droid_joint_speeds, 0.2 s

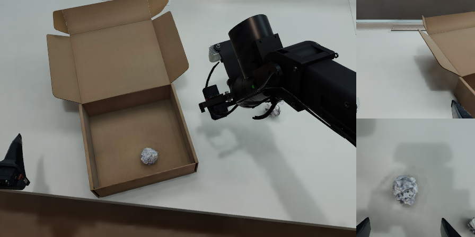R joints 28 107 82 -40 2 1, 401 -102 75, 36 17 -92, 43 -90 1, 67. L joints -4 1 5 -13 -6 0, 241 306 139, 98 5 -20, 5 -100 -1, 88. Camera 77 -25 600, 46 5 -89, 10 -99 0

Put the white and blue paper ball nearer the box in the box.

[0.00, 0.01, -0.01, 0.02, 0.00, 0.00, 0.23, 0.00, 0.00, 0.00, 0.00, 0.00, 0.00, 0.00]
